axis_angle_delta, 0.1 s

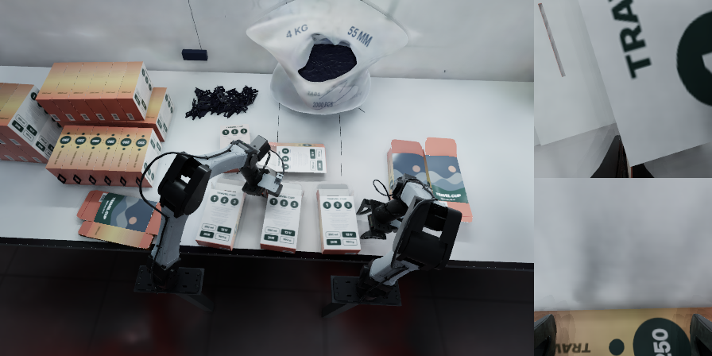R 208 -316 29, -3 44 -90, -100 -4 2, 84. L 314 24 14, -16 -35 -92, -93 37 2, 1. Camera -171 -16 987, 49 3 -87, 5 -100 -1

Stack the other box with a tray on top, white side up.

right position: 0.0 0.0 0.0; gripper: 8.4
left position: 0.3 -0.2 1.6; rotation: -0.80 -0.60 0.00 4.8; gripper: 0.0
